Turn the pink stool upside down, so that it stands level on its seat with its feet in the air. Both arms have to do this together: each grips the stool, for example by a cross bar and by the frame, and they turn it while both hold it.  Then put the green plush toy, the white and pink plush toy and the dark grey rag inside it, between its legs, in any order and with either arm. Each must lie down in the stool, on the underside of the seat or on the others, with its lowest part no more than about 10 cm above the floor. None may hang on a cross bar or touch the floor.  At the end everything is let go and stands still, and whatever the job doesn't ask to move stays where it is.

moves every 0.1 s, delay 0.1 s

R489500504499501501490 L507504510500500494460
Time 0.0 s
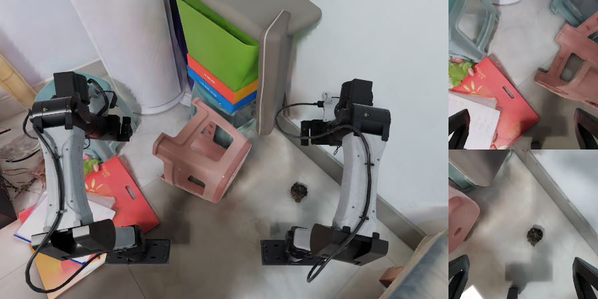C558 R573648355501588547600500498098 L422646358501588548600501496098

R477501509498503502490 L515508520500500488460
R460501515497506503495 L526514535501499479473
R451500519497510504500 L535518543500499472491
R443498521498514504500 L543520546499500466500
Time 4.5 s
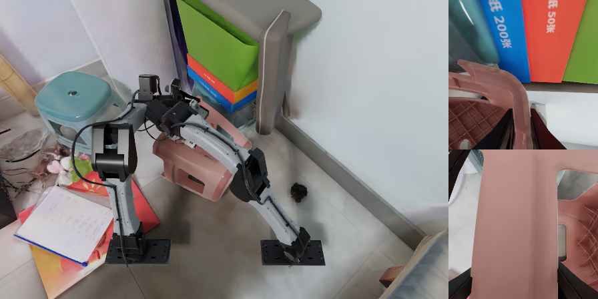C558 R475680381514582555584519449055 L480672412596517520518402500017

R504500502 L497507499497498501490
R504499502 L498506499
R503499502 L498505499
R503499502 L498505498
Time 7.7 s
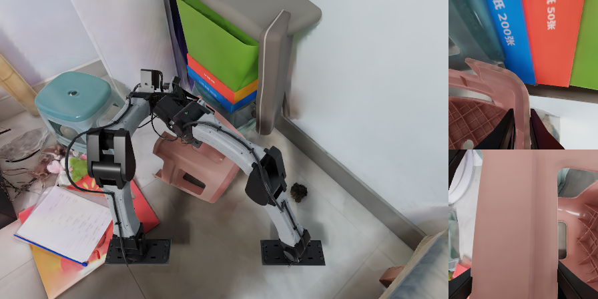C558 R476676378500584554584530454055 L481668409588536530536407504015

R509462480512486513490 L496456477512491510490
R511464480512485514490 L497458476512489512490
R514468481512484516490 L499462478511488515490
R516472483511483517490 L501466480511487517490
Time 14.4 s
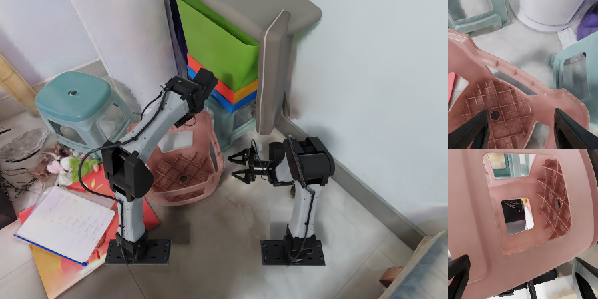C558 R510714366404521518518597482097 L464665392463579549572490569061

R501500503 L499499498
R501501502 L500499498
R501502501 L500500498
R500503500
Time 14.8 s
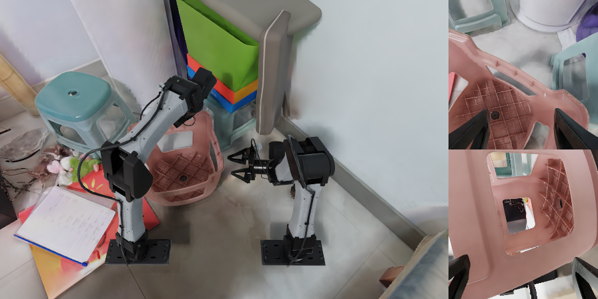C558 R509714367403520517517597483097 L463664391464579550571489569061

R500503500 L499502499
R501503500 L500503499
hold
hold
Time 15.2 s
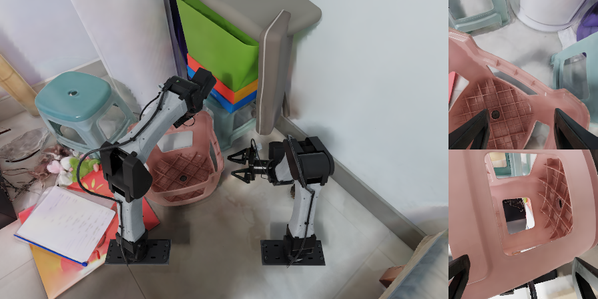C558 R509714366403520517517597482097 L463664391464579549571490569061

hold
hold
R506506498501502496500 L483501499499496498500
R512511496501503493500 L466502498498492495500
R522516495504504486500 L443504495497486492500
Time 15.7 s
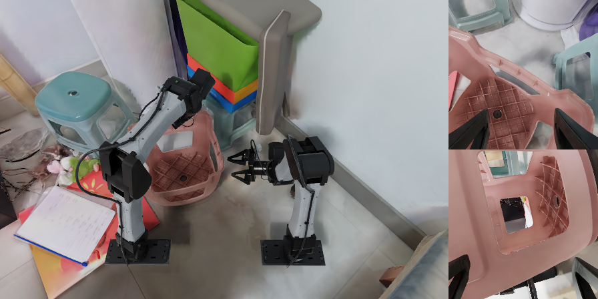C558 R510716365404522516519596478097 L460665390463580547570490571061

R530517496508505481500 L432505493497483489500
R537514500515503476500 L428509490497482488500
R542514502517501472500 L429513489497483487500
R550514505518497467500 L431519487497483487532
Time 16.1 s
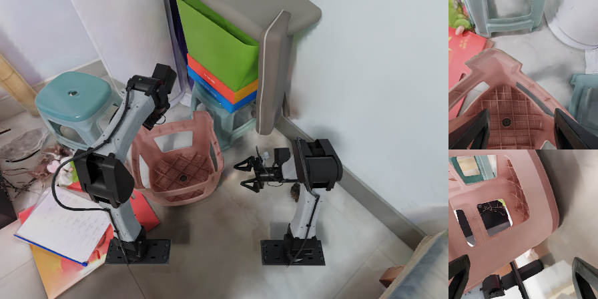C558 R519724360410540516534589468097 L434667388462585537550485585061

R556514508518494463500 L432523487497484486532
R564513509518490460500 L435529487498484486515
R569513507515488459500 L437533487499485485500
R574512505511485458500 L441539487499485485500
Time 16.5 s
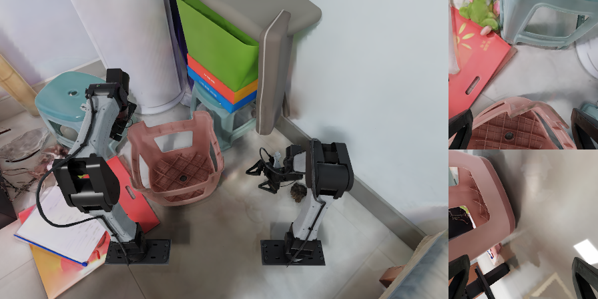C558 R536729358426566515561574473097 L408674383466590527525481595093

R577511503508484458500 L443543488500485485500
R580510501505482458500 L447550489501486484500
R583508499502482458500 L449559490501486484500
R584507497499482459500 L452569491500487483500
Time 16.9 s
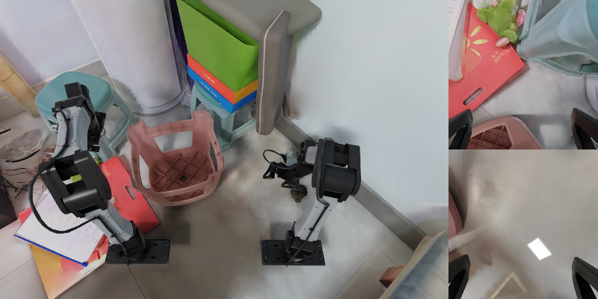C558 R558733358454588509587547485097 L384685377472593525501474597093

R583506495496482461500 L455573492501487483500
R572506493493485466500 L457574495502487483500
R562505491492487471500 L459575497504487484500
R541503492494491480500 L463577502505487485500
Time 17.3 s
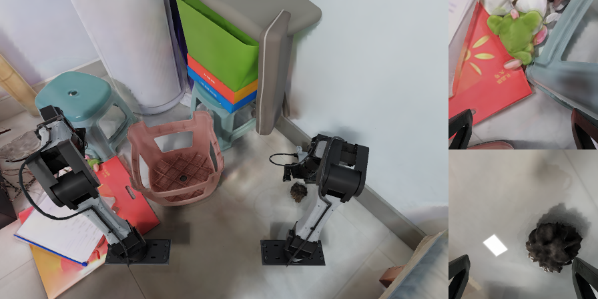C558 R580734358485599502599515499097 L365705374479594525480470593093

R525501494496495487500 L467577504506486485500
R514500496497497492500 L476568506505488486500
R509500497498499495500 L481557508505490488500
R507500498499500496500 L488533510505494493500
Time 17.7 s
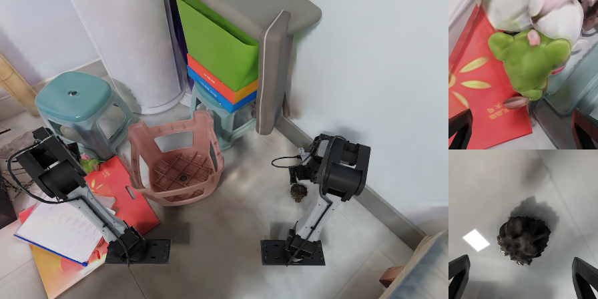C558 R587735357496600498600504505097 L353728373486595527463469588093

R506500498499500497500 L492514512504497496500
R505500498 L496504511503498498500
R504500499 L496504510502499498500
R502500499 L498506507
